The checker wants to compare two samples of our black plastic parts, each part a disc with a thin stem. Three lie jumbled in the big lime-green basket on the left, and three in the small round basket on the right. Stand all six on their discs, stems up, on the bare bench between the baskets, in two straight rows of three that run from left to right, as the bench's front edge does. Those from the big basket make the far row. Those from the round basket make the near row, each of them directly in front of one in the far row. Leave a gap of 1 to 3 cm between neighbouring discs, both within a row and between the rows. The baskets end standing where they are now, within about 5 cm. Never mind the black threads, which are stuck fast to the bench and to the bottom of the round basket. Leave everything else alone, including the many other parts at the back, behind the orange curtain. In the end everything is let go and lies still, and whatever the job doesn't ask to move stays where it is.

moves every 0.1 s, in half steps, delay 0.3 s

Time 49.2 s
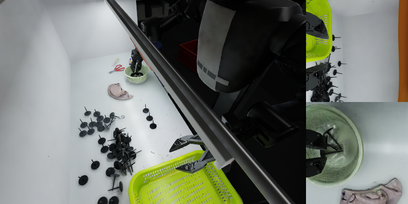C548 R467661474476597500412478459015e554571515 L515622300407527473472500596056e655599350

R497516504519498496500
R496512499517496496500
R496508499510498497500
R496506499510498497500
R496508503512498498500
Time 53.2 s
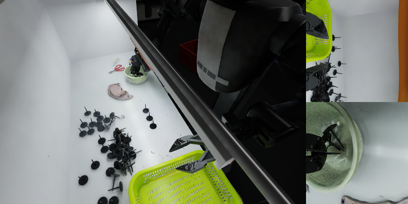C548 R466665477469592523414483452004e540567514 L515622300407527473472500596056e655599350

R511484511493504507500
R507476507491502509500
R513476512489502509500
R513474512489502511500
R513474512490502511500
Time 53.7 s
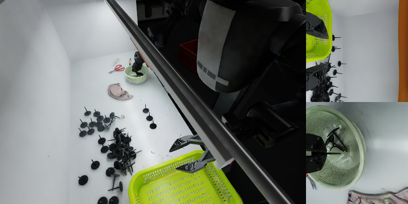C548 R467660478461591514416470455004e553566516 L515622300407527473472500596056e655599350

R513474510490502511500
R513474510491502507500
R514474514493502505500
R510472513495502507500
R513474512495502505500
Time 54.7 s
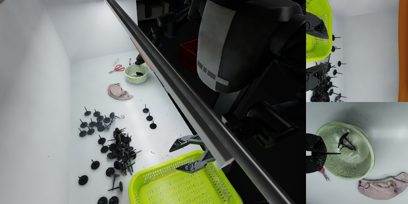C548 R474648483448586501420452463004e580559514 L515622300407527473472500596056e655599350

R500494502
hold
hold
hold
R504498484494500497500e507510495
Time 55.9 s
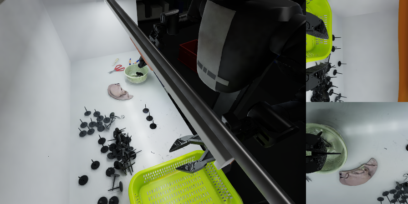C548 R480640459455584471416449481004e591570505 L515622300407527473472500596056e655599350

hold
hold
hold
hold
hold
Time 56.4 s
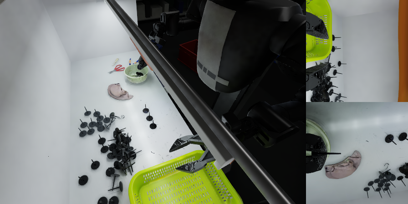C548 R480637454455582465417447483004e592578501 L515622300407527473472500596056e655599350

R501506492496500497500e498504498
R508528471487498492500e493516493
R520554440474498484500e488532486
R530574407460496479500e481548479
R541582374451494473500e473558472
R550580349446492469500e464566465
R559570330442488466500e457570460
R564556323440488466500e453568456
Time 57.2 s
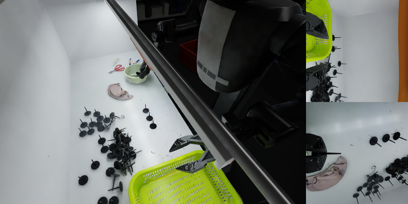C548 R484648439465577446411455493004e588585498 L515622300407527473472500596056e655599350

R570542324444488466500e450562453
R572528334450486469500e450556453
R570518352457486472500e450548453
R563512377465486473500e453540458
R555508402473488478500e460530464
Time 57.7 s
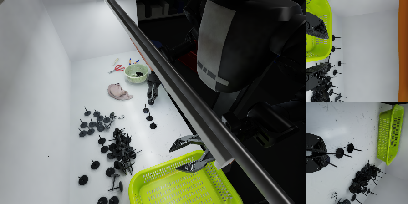C548 R502662392493542409401484500004e577601487 L515622300407527473472500596056e655599350

R541506431482492485500e469522474
R528506459491494491500e482512485
R512502483e493504493
R504500497
R504500499
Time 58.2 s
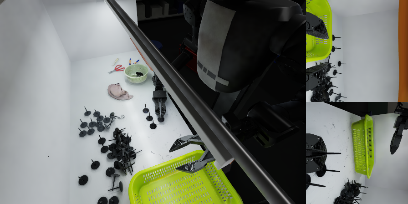C548 R512664371505522403400499495004e568609479 L515622300407527473472500596056e655599350

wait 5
R504504499
R504506499
R502508498
R502508498
R502508498
R502508498
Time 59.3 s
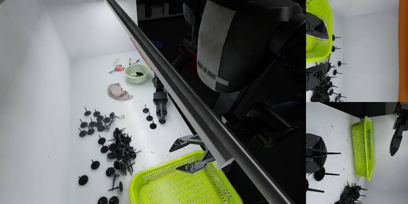C548 R514665370506521402400500494004e567610478 L515622300407527473472500596056e655599350

R503508496e489500505
R503508496e487498506
R502508498
R502506498
R500506498
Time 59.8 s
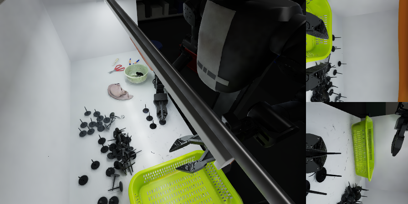C548 R514667369506521402400500494004e566610478 L515622300407527473472500596056e655599350

R500504498
hold
hold
hold
R500500500500500500540
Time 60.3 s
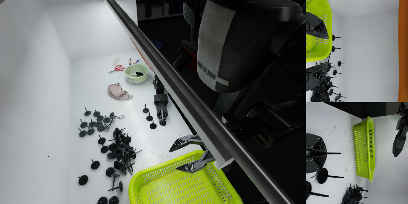C548 R515668369506521402400500494004e565610477 L515622300407527473472500596056e655599350

R500500500500500500540
R500500500500500500532
R500500500500500500514
R500500502500500500505
hold
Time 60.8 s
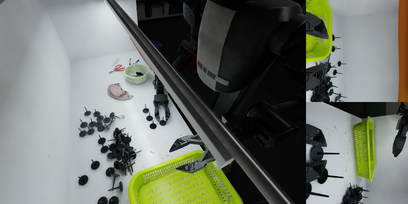C548 R515668369506521402400500494035e565610477 L515622300407527473472500596056e655599350

hold
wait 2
R499490504
R499478506
R499472508
R501476508
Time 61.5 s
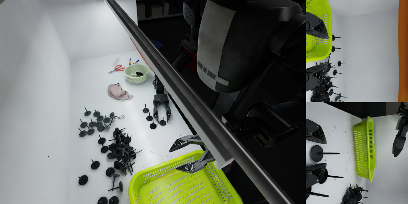C548 R515668369506521402400500494044e566610478 L515622300407527473472500596056e655599350

R501476508
R499472506
R499470504
R499470504
R501472504
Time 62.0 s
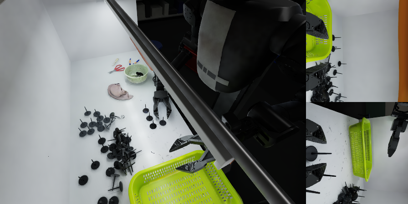C548 R515661371506521402400500493044e567607482 L515622300407527473472500596056e655599350

R499470504
R499476504
R500488502
hold
hold
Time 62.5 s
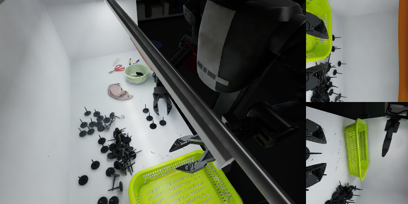C548 R514654371506521402400500493044e569605485 L515622300407527473472500596056e655599350

hold
R495500507502502502500e506498503
R483502522503506504500e511494506
R464504542509512509500e521488509
R449506566514516514500e531482512
R438506591520520517500e540476517
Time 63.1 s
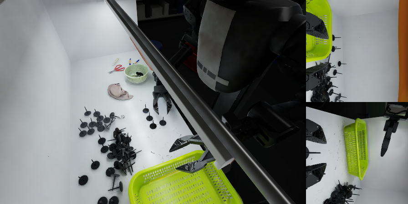C548 R513654373504522403400499495044e571603487 L515622300407527473472500596056e655599350

R430508616528522520500e546468520
R427506640533524523500e549462523
R430502662537524523500e553454523
R436496681544524522500e555448523
R444486692549522523500e555442523
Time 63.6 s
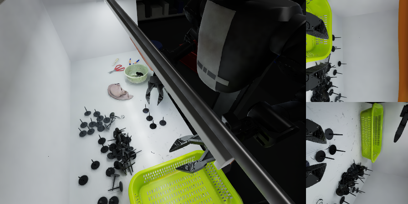C548 R499655394486538409402484509044e578598490 L515622300407527473472500596056e655599350

R454472696551520523500e553438523
R464462693554518521500e550434519
R474452682554514519500e546434516
R482442663550512519500e541438513
R487440642544508516500e535442509
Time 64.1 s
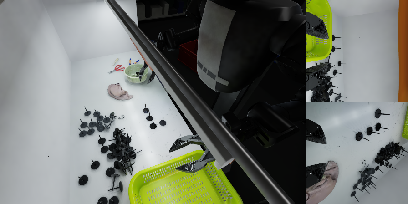C548 R483651446457568440411456514044e592583496 L515622300407527473472500596056e655599350

R493446614537506511500e525452507
R495456582529504508500e518464504
R500472546518502504500e512478502
R502488518506500501500e506490501
R501498506
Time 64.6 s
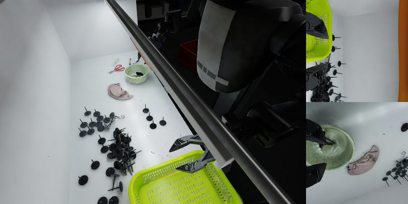C548 R480639477445577468418443502044e600572499 L515622300407527473472500596056e655599350

hold
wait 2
R498512498503502496494
R493524495505504495494
R490526487503504494488
R490526487501504494488e478502515
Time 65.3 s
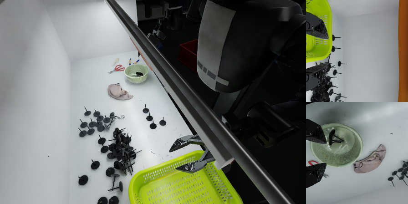C548 R480637482445579474418443500043e600569500 L515622300407527473472500596056e655599350

R490524487503502494488e476500517
R492526487503502492488
R492528487503504492488
R490526487503502494489
R490526485501502494493
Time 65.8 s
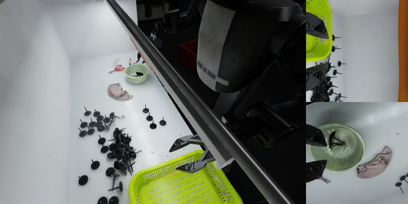C548 R478643480448583479415447501027e596571502 L515622300407527473472500596056e655599350

R489526490503504494500
R489528490505506491500
R491528491506506489500
R488524486506506489500
R491522489504506488500
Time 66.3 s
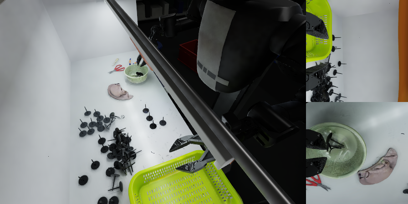C548 R475650479453587484412453503015e589575504 L515622300407527473472500596056e655599350

R490522487504506488500
R489528492506508489500
R487526488506506489500
R491524491506506489500
R491522493508508485500
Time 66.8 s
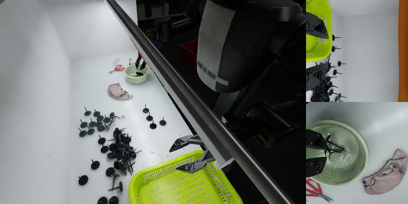C548 R474657478463592492407463508015e578579507 L515622300407527473472500596056e655599350

R495522493508510483500
R491512491506506489500
R495512493506506489500
R494516499508508487500
R492516497508506489500
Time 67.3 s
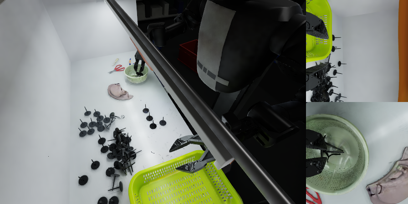C548 R472663477475597501404475513015e564583508 L515622300407527473472500596056e655599350

R495512495506506489500
R497512496506506489500
R492510497505506491500
R494510497505506491500
R494506497503504494500
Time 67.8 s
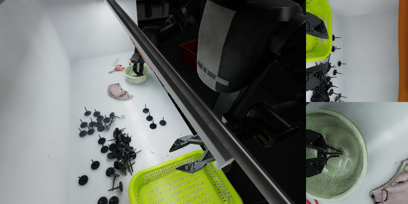C548 R472666477486599508403485519015e551584508 L515622300407527473472500596056e655599350

R496506499503502496500
R500508502503504494500
R500506502505504495500
R498506502505504495500
R498508502503504492500
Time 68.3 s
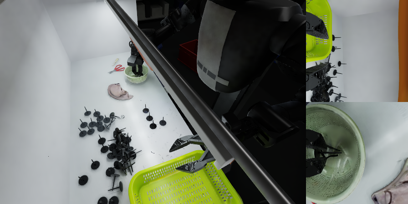C548 R471669477494599512403491522015e543585506 L515622300407527473472500596056e655599350

R498504502503504494500
R498504502503504496500
R498506500503502494500
R498506502503504494500
R496506501505504495500
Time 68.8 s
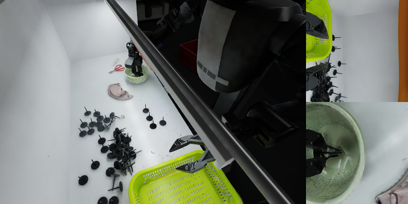C548 R471670478500599515403496526015e538585505 L515622300407527473472500596056e655599350

R498506502505504495500
R498506502503504494500
Re484492500
Re490490503
hold
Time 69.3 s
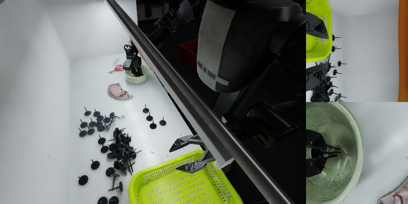C548 R472672479507598518404501529015e533585503 L515622300407527473472500596056e655599350

hold
hold
hold
hold
hold
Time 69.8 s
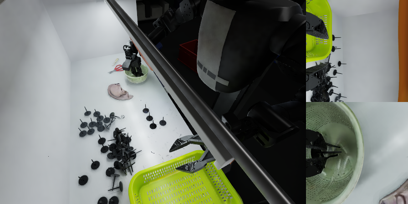C548 R472672479507598518405502530015e531585503 L515622300407527473472500596056e655599350

hold
hold
R500500500500500502494
R500500500500500500494
R502500500500500500492
R502500500500500500493
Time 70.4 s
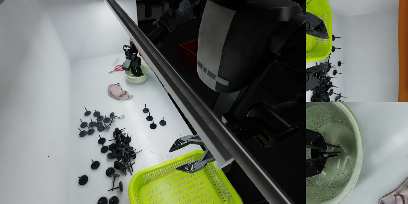C548 R471672479506598518404501529014e531585503 L515622300407527473472500596056e655599350

R502500502500500500495
hold
hold
hold
R502492500497494508504
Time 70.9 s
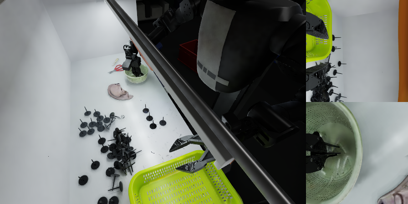C548 R471672479506598518404501529004e532584503 L515622300407527473472500596056e655599350

R502484498492490515500
R508482499490490517500
R508480503490490517500
R510478503490488517500
R509478505489488519500
R511478508489488521500
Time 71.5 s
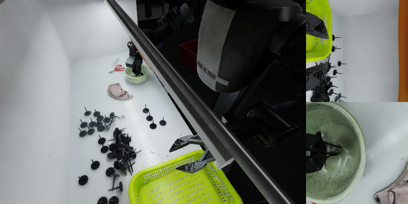C548 R471668478492599511403490522004e543583507 L515622300407527473472500596056e655599350

R511476510489490521500
R511476510489490521500
R509476507489488521500
R513476510492490517500
R513474512494494513500
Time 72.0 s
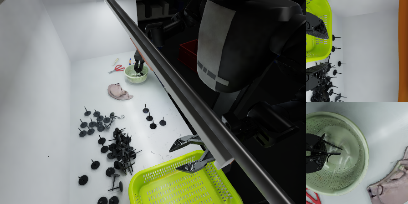C548 R472662477472596499404473511004e564581509 L515622300407527473472500596056e655599350

R511472510494494511500
R509476507494494511500
R509476509494494511500
R511474508494494511500
R511472510494494513500
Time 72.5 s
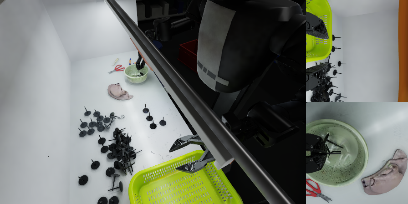C548 R474655478460591489408460506004e580577507 L515622300407527473472500596056e655599350

R509478509494494511500
R511480511497496508500
R511476511497498506500
R511474510497496506500
R509472507497496508500
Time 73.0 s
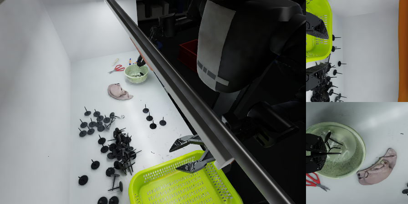C548 R476649479452585481413451502004e590573505 L515622300407527473472500596056e655599350

R509476509497498506500
R511476510497498506500
R509474507497496506500
R511474508497496506500
R509474509499496508500
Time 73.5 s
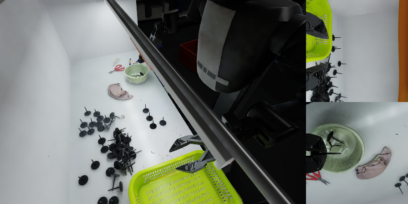C548 R478643479448582477415447501004e596569503 L515622300407527473472500596056e655599350

R511478511499498506500e516472500
R507490509e507476505
R505500507
hold
hold
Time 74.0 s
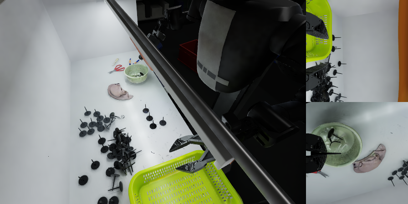C548 R480636480444578473419442500004e600565502 L515622300407527473472500596056e655599350

hold
R501504494498500500500e498502500
R499512474490498499500e492510501
R499524443480494495500e483524504
R497534415473492494500e475536503
R497538389465490493500e467544504
R499538367459488493500e459550503
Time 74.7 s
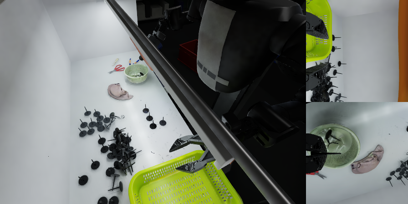C548 R480638477445577469418443501004e599566502 L515622300407527473472500596056e655599350

R505536351455486492500e453554502
R514530336453482488500e446556499
R522524331451480486500e438558498
R530514333451478486500e432554495
R539512340456478482500e430550493
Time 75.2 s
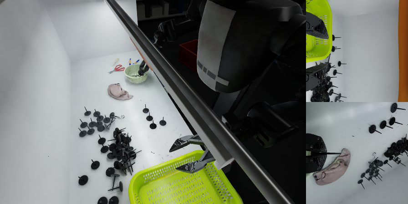C548 R481647441457562435413452512004e587578503 L515622300407527473472500596056e655599350

R546508351460478481500e426546492
R550506363464478479500e425540490
R554508382469478478500e423534490
R555510402475480478500e425526490
R552516424481482479500e429518491
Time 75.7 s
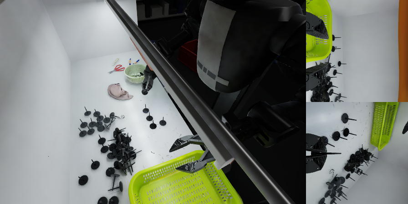C548 R490649405477539411405469511004e572589502 L515622300407527473472500596056e655599350

R550520442484484482500e433514491
R542524459490486483500e439508492
R536528474496488483500e444504493
R526528485498490488500e452500496
R521526495499492490500e460498495
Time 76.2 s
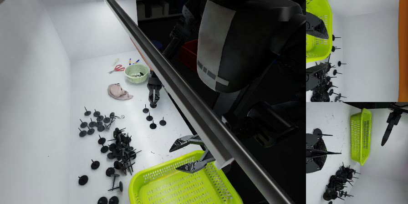C548 R504652384498521402400491500004e553594500 L515622300407527473472500596056e655599350

R514524500501496492500e468496498
R510518501503498494500e476496499
R508512501e486498498
R502504500e494500497
hold
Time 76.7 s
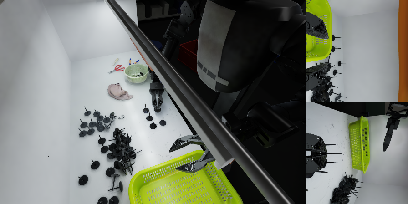C548 R508658383505520402400500495004e544594499 L515622300407527473472500596056e655599350

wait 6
R502508498
R502514498
R503516496
R502514498
R502512498
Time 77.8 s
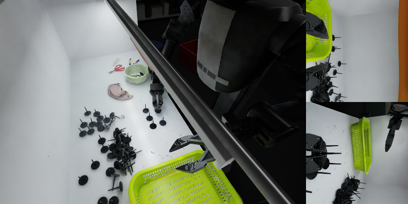C548 R509660383505521402400500495004e543594498 L515622300407527473472500596056e655599350

R502512498
R503510496
R502508498
R502508498
R502508498
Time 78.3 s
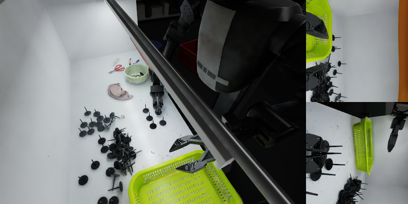C548 R509663383505521402400500495004e544596497 L515622300407527473472500596056e655599350

R502508498
R502506498
R502506498
R503506496
R502508498
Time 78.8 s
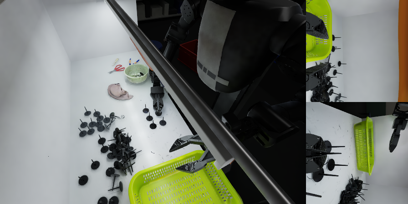C548 R509665382505521402400500495004e544598495 L515622300407527473472500596056e655599350

R502508498
R500508498
R500506498
R502504498
hold
